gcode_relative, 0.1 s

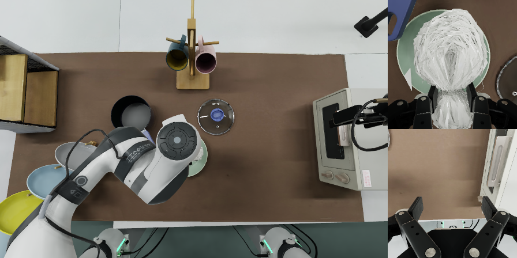R 519 -413 322, -13 -2 -99, -2 -100 2, 88. L 456 23 129, -5 -1 -100, 91 -41 -4, 41. Camera 458 -4 749, 12 0 -99, -1 -100 0

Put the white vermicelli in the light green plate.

T2 G91 G1 X-2.3 Y-1.8 Z-5.2 A0.0 B0.0 C0.0 S40.6
